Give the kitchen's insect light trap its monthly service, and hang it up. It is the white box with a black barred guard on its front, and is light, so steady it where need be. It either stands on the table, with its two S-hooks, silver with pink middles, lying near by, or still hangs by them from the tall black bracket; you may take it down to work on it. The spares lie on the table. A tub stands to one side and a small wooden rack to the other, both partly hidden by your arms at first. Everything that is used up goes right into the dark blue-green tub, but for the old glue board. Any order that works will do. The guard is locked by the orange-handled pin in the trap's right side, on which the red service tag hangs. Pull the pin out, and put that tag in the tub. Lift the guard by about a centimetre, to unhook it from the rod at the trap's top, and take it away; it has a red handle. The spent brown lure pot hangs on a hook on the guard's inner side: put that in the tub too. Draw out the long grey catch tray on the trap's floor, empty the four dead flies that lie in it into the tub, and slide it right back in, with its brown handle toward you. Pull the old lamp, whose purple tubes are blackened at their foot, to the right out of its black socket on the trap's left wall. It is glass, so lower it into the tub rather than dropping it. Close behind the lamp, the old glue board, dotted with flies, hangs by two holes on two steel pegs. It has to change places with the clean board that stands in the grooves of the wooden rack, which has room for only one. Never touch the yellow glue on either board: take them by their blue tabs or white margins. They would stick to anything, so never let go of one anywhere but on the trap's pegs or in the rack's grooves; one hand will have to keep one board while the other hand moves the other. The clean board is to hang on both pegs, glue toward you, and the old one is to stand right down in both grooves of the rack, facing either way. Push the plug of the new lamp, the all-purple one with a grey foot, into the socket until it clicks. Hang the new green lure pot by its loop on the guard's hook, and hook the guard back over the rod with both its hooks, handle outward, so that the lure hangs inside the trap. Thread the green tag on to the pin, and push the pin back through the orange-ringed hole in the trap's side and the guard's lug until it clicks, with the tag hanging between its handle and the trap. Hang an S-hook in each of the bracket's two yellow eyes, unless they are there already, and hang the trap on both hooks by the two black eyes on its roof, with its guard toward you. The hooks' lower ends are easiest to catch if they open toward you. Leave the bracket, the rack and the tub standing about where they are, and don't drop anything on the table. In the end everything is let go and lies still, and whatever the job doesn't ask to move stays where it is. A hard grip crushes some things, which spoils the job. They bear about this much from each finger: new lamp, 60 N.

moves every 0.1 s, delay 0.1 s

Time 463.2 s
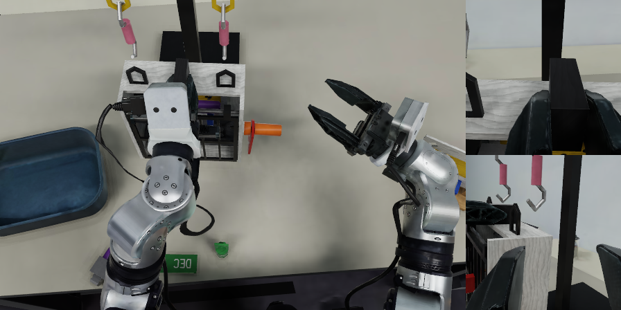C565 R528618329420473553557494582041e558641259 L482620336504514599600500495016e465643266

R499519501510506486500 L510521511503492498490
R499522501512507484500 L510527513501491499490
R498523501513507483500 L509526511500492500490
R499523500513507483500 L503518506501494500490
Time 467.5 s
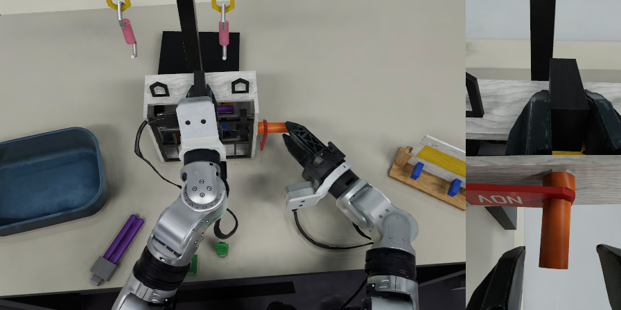C565 R521653335435499576501400500041e550646257 L487631340496510599600498504016e468646261

R494501504 L499503500
R496498501500499501460 L499503500
R496497501501499501460 L499503500
R496497501501499501476 L499503500
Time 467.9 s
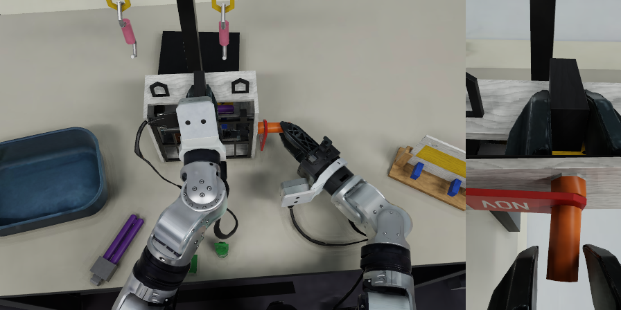C565 R519654336435500576501400501021e550646259 L487631340496510599600498504016e468646261

R497499501500500500485 L498503500
R497499501500500500485 L498503500
R498499501500500500485 L498503500
R498499500 L499503500
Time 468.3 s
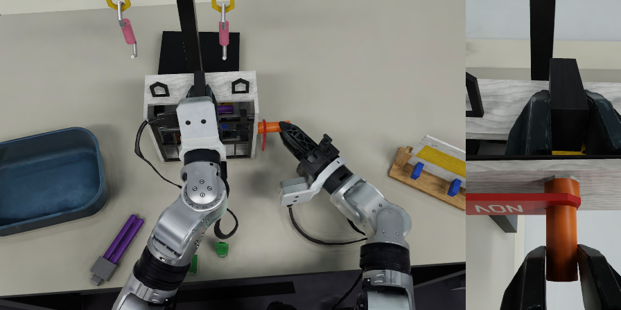C565 R519653336435500576501400500017e549646259 L487632340496510599600498505016e468646261

L499503500
R502500501 L496503500499498501490
R505500502500502500490 L495503500
R508500503 L493504501499497501490
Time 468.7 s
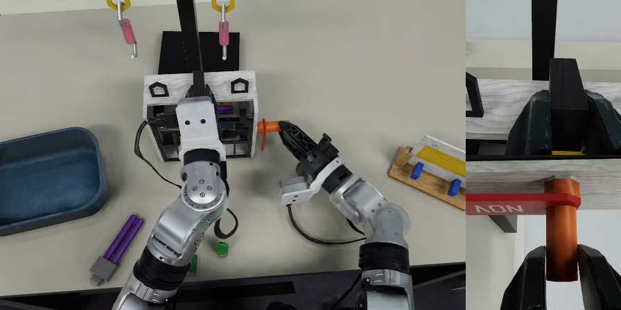C565 R519653336435499576501400500017e549646259 L486631340495510599600498505016e468646261

R511500503500504499490 L491503501500497501490
R510500502500503499490 L492503501499497502490
R509500502500503499490 L493504500499497501490
R515500502 L498503500499499501490
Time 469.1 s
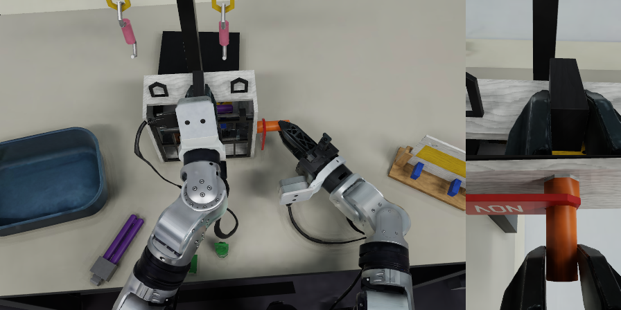C565 R519653337435500576501400501017e549645259 L486631340495510599600498505016e468646261

R522500501500502499490 L502502499499501500490
R525500501500501500490 L501503499
R525500501 L500503499
R521499500500501500490 L500502500
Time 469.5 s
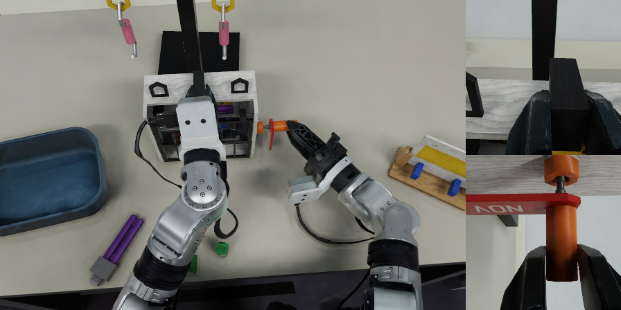C565 R523654337435500576501400501017e552644260 L486632340495510599600498505016e468646261

R516499500 L499502500
R514499500 L499503500
R514499501501500499490 L499502500
R516499501 L499502500
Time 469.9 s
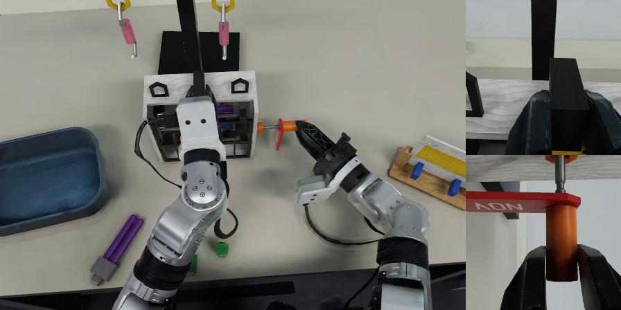C565 R527654337435500576502400501017e554643261 L486632340495510599600498505016e468646261

R515498500 L499502500
R513498499 L499502500
R510496500 L499502500
R508496501 L499502500
